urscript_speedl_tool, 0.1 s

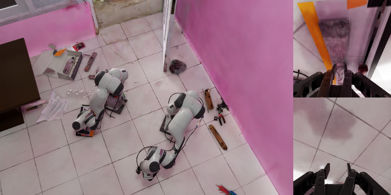R -36 1970 402, -27 94 21, -63 0 -78, 50. L -505 2173 846, 7 88 46, -99 0 15, 26. Camera 2214, 1 90 45, 100 -1 0

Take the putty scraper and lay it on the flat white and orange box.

speedl(in_tool([0.000, 0.000, 0.000, 0.00, 0.00, 0.00]), a=5) # right
rq_move(111) # right
speedl(in_tool([0.000, 0.000, 0.000, 0.00, 0.00, 0.00]), a=5) # left
rq_move(254) # left
